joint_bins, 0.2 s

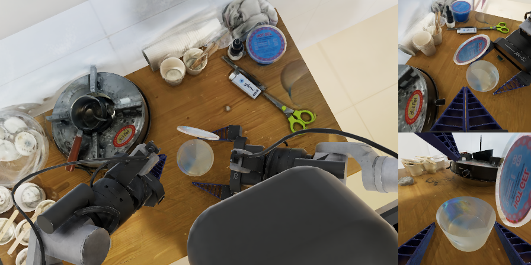R joints -8 -45 61 -91 -20 -20 -88, 261 -31 22, 52 81 -27, 84 -54 -1, 100. L joints 0 33 -20 -125 55 61 128, 289 38 110, 29 -72 -63, -93 -38 0, 3. Camera 147 25 1113, 15 -8 -99, -44 -90 0

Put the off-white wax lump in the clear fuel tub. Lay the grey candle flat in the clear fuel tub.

134 121 126 121 128 127 127 247 147 128 133 113 112 128 112 37
